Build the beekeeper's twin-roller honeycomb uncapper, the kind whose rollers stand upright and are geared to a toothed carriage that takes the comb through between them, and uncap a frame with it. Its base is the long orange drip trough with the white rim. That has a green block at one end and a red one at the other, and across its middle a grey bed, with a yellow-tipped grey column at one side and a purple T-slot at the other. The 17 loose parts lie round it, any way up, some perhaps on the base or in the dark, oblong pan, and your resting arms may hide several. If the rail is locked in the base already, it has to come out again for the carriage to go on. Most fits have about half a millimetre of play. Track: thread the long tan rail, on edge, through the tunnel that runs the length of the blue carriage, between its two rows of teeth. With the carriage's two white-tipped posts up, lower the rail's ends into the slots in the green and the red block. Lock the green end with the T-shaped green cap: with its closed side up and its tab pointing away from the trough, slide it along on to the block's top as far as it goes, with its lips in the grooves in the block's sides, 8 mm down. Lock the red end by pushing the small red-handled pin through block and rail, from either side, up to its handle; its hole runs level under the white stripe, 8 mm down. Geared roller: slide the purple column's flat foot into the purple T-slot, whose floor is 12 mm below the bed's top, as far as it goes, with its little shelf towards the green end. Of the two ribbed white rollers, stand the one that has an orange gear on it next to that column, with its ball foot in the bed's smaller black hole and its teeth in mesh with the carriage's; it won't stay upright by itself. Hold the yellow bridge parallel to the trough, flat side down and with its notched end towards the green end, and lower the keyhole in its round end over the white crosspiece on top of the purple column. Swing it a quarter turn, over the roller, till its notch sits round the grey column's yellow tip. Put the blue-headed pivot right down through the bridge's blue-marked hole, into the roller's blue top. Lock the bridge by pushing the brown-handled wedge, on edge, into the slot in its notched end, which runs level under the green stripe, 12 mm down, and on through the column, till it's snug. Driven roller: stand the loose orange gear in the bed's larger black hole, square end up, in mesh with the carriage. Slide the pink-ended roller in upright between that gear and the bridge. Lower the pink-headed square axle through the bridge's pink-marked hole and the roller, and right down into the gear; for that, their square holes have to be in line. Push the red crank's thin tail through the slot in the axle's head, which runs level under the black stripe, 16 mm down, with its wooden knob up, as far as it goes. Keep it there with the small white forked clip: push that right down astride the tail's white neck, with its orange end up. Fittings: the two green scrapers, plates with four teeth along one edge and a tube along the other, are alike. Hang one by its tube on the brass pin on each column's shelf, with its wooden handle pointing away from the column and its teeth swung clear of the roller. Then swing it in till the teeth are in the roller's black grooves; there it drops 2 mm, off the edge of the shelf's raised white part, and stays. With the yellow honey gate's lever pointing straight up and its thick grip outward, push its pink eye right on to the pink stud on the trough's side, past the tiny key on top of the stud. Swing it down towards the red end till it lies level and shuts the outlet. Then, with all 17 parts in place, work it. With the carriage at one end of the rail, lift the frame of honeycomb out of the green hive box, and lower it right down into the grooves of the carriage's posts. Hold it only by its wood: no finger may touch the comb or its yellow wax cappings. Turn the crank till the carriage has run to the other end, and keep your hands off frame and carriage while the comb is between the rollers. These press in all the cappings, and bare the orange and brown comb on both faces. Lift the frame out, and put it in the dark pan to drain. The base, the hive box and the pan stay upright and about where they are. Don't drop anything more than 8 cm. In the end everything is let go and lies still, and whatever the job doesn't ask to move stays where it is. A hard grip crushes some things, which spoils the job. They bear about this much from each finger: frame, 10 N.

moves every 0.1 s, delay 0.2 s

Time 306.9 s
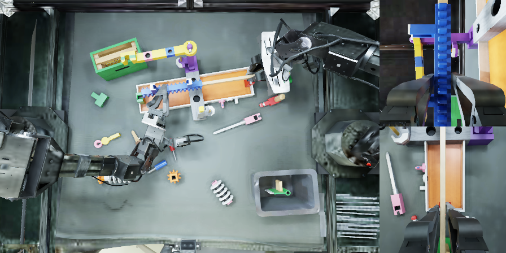C586 R537653293473596494486502599008 L481653288535498594501400497021

R492498499
R492498499
R492498499
R492498499
